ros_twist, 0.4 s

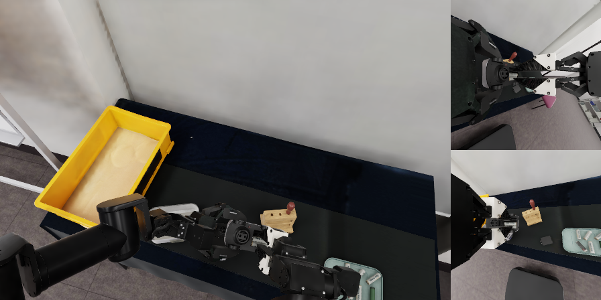R 451 4 198, 41 29 -86, -90 -3 -44, 19. L 453 56 193, 31 -78 -55, -90 -5 -43, 76. Camera 179 20 1058, 51 17 -84, 31 -95 0

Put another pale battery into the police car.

right_twist: {linear: {x: -0.014, y: -0.010, z: 0.029}, angular: {x: 0.00, y: 0.00, z: 0.00}}
right_gripper: {position: 0.020}
left_twist: {linear: {x: 0.000, y: 0.000, z: 0.000}, angular: {x: 0.00, y: 0.00, z: 0.00}}
left_gripper: {position: 0.036}
